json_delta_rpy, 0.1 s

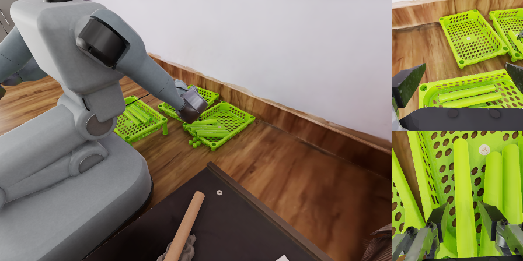R 534 -90 96, 43 -15 -89, -33 -95 0, 42. L 304 325 381, 79 -23 -57, -28 -96 -1, 101. Camera -249 -723 866, 58 49 -66, 64 -77 0

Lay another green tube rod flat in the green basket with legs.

{"right": {"position": {"x": 6.0, "y": -1.9, "z": -9.8}}}
